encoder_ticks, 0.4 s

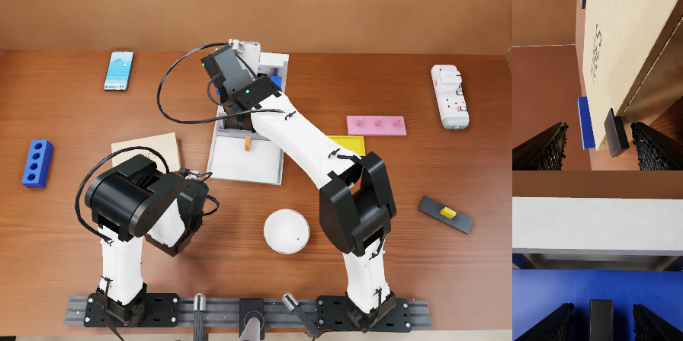R joints 38 118 105 -36 31 31, 479 4 216, 76 -8 -65, -10 -100 0, 35. L joints -30 119 18 62 -69 53, 310 260 44, 70 68 -21, -15 -15 -98, 41. Camera -44 -21 886, 41 1 -91, 1 -100 0
2485,3391,3240,1635,2401,2401,35,1708,3407,2258,2758,1261,2656,41

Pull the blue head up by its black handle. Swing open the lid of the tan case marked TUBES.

2485,3385,3238,1641,2403,2401,0,1708,3399,2259,2748,1261,2651,40
